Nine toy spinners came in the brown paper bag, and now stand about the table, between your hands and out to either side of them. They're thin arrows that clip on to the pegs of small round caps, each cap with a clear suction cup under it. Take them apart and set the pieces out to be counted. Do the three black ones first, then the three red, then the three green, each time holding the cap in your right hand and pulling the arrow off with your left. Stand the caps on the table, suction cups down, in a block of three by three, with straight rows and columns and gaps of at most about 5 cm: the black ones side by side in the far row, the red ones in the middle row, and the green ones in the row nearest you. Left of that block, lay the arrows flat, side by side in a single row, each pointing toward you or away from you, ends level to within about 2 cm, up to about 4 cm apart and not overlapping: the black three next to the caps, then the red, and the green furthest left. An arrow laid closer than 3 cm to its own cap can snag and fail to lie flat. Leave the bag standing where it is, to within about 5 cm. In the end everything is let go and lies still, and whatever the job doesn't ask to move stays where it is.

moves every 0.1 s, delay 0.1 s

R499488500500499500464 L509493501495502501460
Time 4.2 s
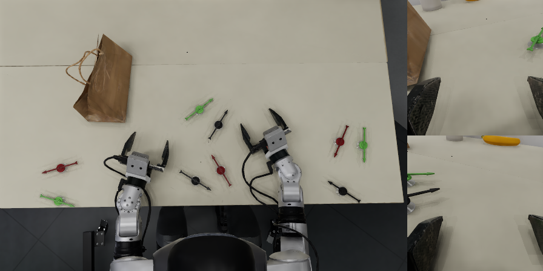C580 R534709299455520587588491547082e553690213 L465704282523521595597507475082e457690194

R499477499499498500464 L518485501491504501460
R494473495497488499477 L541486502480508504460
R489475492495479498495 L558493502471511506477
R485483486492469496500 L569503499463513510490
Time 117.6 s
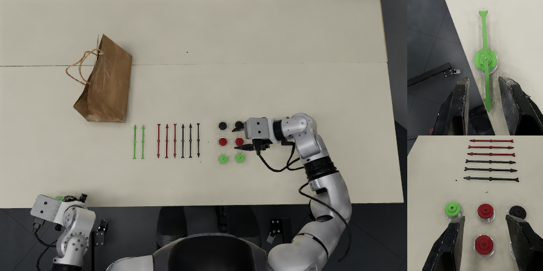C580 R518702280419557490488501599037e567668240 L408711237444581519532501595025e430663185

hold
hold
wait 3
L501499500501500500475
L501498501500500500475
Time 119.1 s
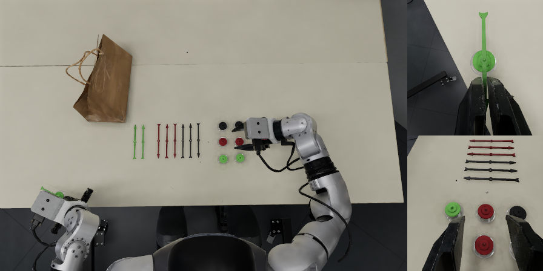C580 R518701280419557490488501599037e567667240 L416699243444576534551500586003e429660186

L571494536503541504498
L573498534502542504498
R502500502 L571501530500542503498
R502500501 L568503526499543502498e493500542
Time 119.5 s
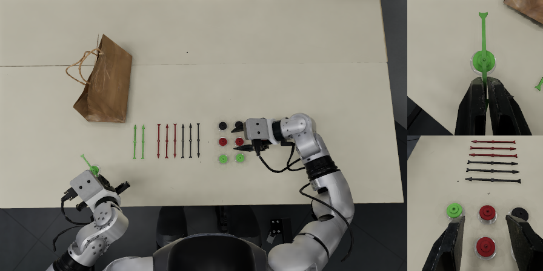C580 R518702280419557489488501599037e567666240 L440695259465570562586498550003e426662196

L562507520497544501498e494494537
L558509517496544501498
L552510513494543501498
L548510511493543501498
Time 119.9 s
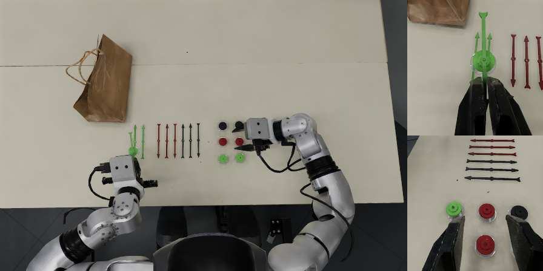C580 R518702280419557490488501599037e568666240 L460695269501568573600499500003e424661210

L542510506492543502498
L539510505492543502498
Re502494502 L534509504492543504498
Re502494502 L532508505493543505498
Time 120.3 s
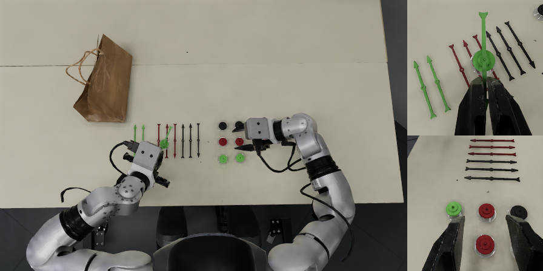C580 R518701280419558490488500599037e568666240 L476696273537572559586498449003e426660221

L530508504493542506498
L529508505494542507498
R490501499 L527507506496541507498
R480502498 L526507507497540507498
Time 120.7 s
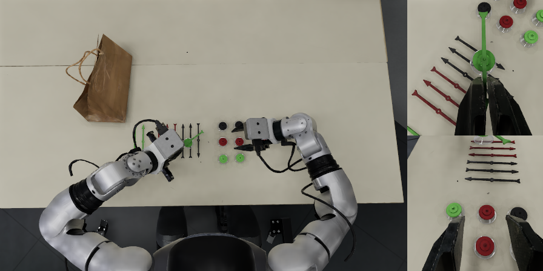C580 R517701280419557490488500599037e567665241 L488696275557577529548497412003e431659234

R466502496 L525507507498535506498
R459502495 L525506507499530505498
R465501496 L521507505499518503498
R475501496 L519507505500509502498
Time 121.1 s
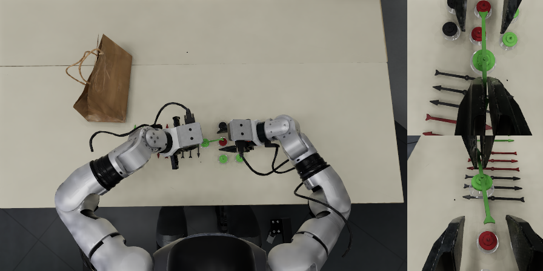C580 R505702278418557490488501599037e565666242 L498699277560580505514496401003e438657244

R488501498 L511503504
R494500499 L506498504
L502495505
R498499500 L502494504
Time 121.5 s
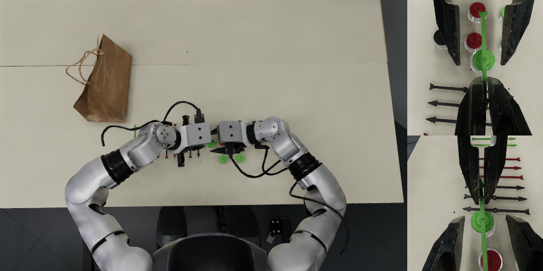C580 R502702278419557490489502599037e564667243 L500701277559581503511495401003e442658246

L502494504
L503494504
L502495503
L502497501
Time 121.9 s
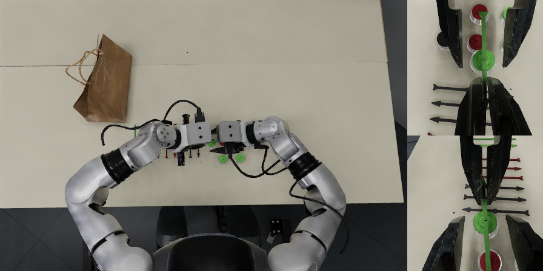C580 R502702278419558490488501599037e563667243 L500700278559581504511497401003e442657247

L501498500
hold
hold
R500500500500500500462
R500500500500500500462
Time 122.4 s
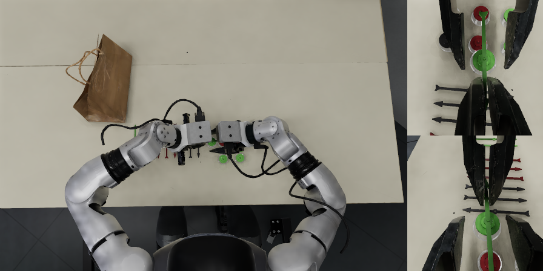C580 R502702278419558490488501599024e563667243 L500700278559581504511497401003e442657247

R500500500499500500476
R500500500499500500478
R500500500500500500478
R500500500500500500478
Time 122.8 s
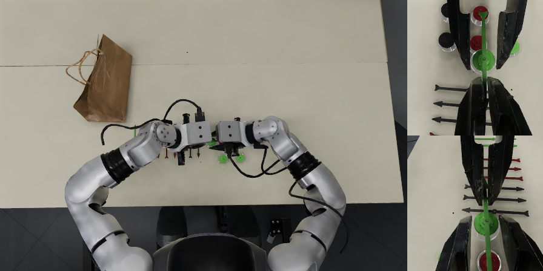C580 R502702278419558490488501599023e563667244 L500700278559581504511497401003e442656247

L500490500
L501481500
R509499501 L492477499
R518498501 L482479498
R526498500500507500490 L473490497499495500498
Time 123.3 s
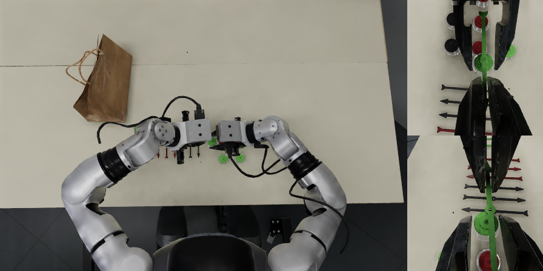C580 R504702278420558490488500599023e565666242 L497693279559581505512498401003e439654246

R529498499500513501490 L473495496499493499498
R526498494500522501490 L477503496499484498498
R522497493501528502490 L480508498500478498498
R522496491501532502490 L480510498500469498498
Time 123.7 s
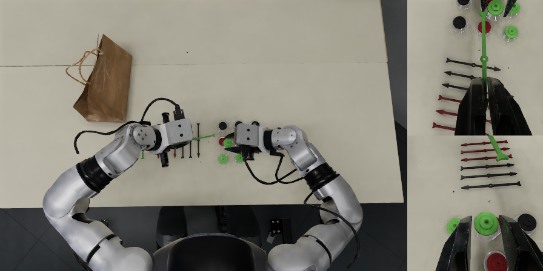C580 R515703277420559508512502599023e573664233 L489693277558580515528497404003e433653239

R522494492502533502490 L475509499501463498498
R523494492502533501490 L473508498501459498498
R524494492502534501490 L471508498501458499498
R523495493502532501490 L471508499501457499498
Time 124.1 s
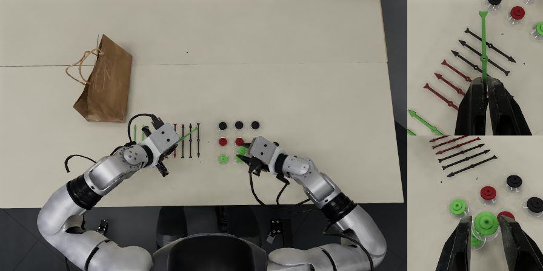C580 R524704273430559540551502586023e580661219 L479697277545579541569499427003e429659230

R522495494502531501490 L471509498501457498498
R519495496503527501490 L472509498502458498498
R518497496502524500490e500500477 L473510498502460498498
R514503497502519500490e498507482 L477510498502465498498
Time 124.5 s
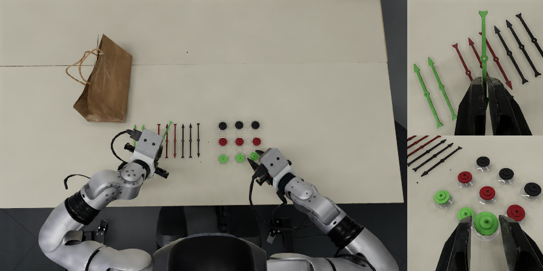C580 R532704271448559562577501564023e582659210 L469701276519577560595500469003e428665223

R512509498501515500490 L479511498501469499498
R507518499500509499490 L485519499500478500498
R503524499499504499490 L489528499499485500498
R502525498 L492530498499493502498
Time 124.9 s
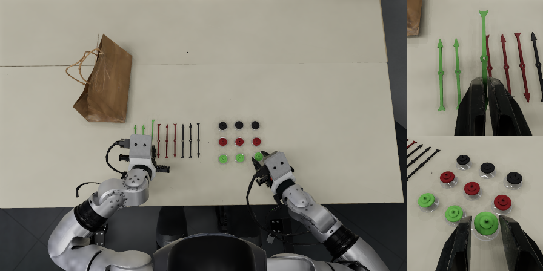C580 R534707272456557569585502553023e581663206 L464706277502576565600498499003e430671219

R502520497 L495526498499497502498
R501512496 L498517497
R501507496 L499511496
R500504496 L500507495
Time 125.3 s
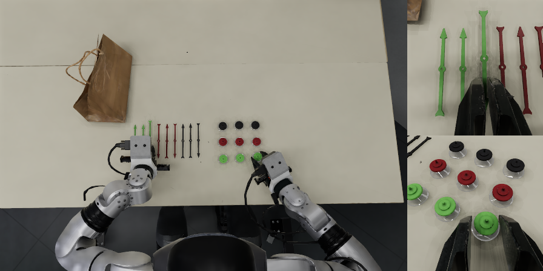C580 R535711272457558569585501552023e579666207 L463711277499576566600499502003e431674218

R500504496 L500506494
R500504496 L500506494
R500503496 L500506494
R500502496 L501504496
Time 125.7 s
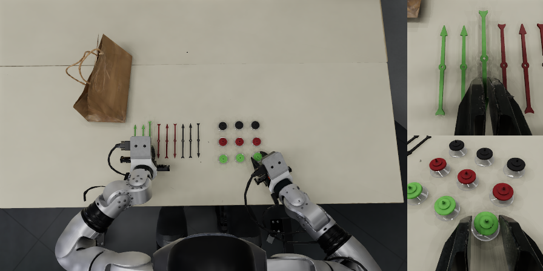C580 R535712272457558569585501552023e579666207 L463712277499576565600499502003e431674217

R500502497 L501502497
R500501498 L500501498
hold
hold
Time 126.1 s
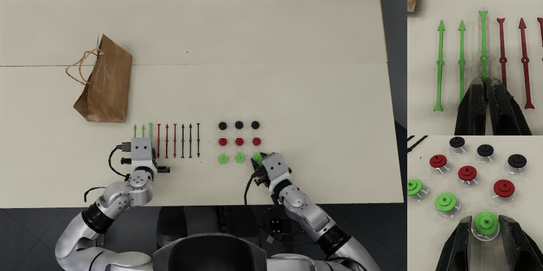C580 R535712271457558569585501552023e579666206 L463712276500577564600499501003e431674217

hold
hold
R500500500500500500516 L500500500500500500514
R500500500500500500516 L500500500500500500510
R500500500500500500513 L500500500500500500506
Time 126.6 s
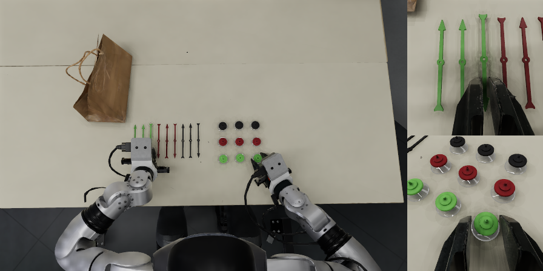C580 R535712271457558569585501552036e579666206 L463712276500577564600499501013e431674217

hold
hold
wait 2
R502491497 L500491497
R503482495 L500482494
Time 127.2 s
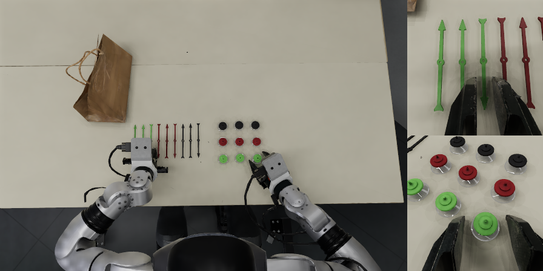C580 R535712271457559568585500553037e580664205 L463711276499576564600500501013e430673215

R511473486503501501500 L496474481506500499500
R518470479506501504500 L492472470512500499500
R522472477509501505500 L488474466518500499500
R520471484513500506500 L490472473523501499500
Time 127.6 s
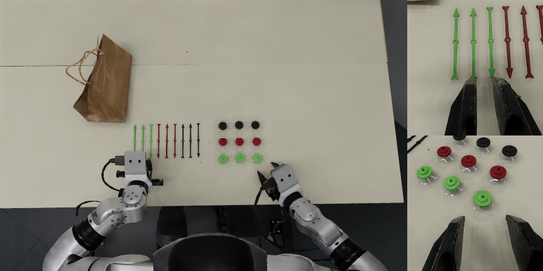C580 R542706261457559569586503551037e582654199 L459706264498573569600500502013e428668205

R516476492513499505500 L492476484521501499500
R515484496510499502500 L495478494518501500500
R509491500507500501500 L498484501512501500500
R505496501503501500500 L500492501506501500500
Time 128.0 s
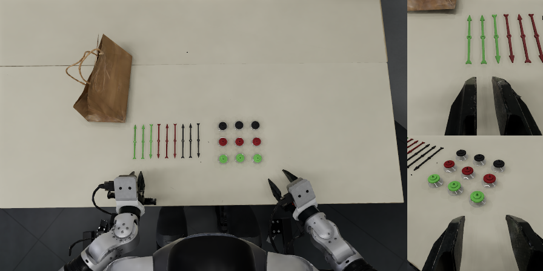C580 R546700258454548574585501553037e581647193 L456701259498559581600500502013e427662191

R503500501 L502495501
R503501500 L503498500
R503502499 L502499499
R503502500 L502500498
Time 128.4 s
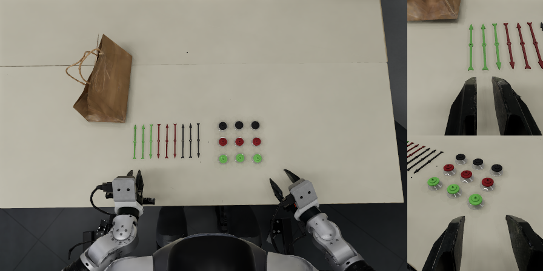C580 R546699258454547575585500553037e581647193 L456699260498557582600500502013e427662190

R503501500 L502500498
R502501500 L503499500
L503498500
L502499499
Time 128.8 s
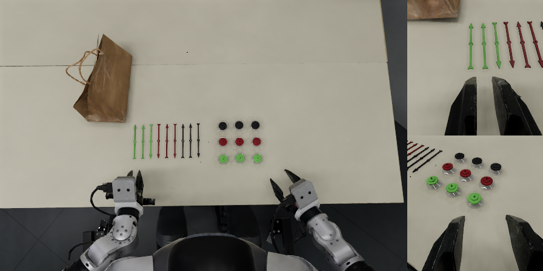C580 R546699258454548575585500552037e581647192 L456700259499557582600500502013e427662190

L502499499
L503498500
L502498500
L503499500
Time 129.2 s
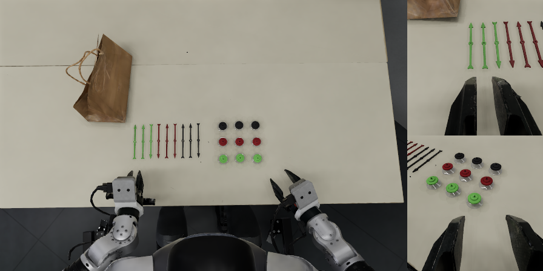C580 R546699258454548575585500552037e581647192 L456700259498557582600500502013e427662190

L503498500
L502498500
L502499499
L502498500
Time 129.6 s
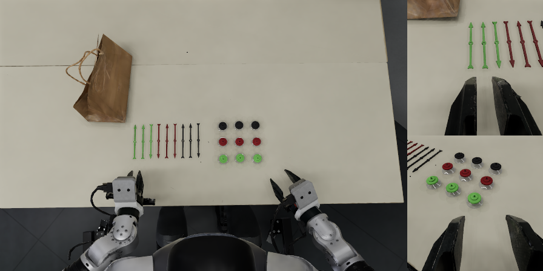C580 R546699258454548575585500552037e581647192 L456700259498558582600500502013e427662190

L502497501
L502498501
L502498500
L502498500
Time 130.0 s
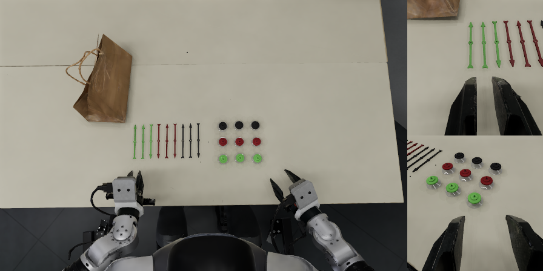C580 R546699258454548575585500552037e581647192 L456700259499558582600500502013e427662190

L502498500
L502498500
L502498500
L502498500
L502498500
L502498500
L502498500
L502498500
L502498500
L502498500
L502498500
L503498500
L503498500
done
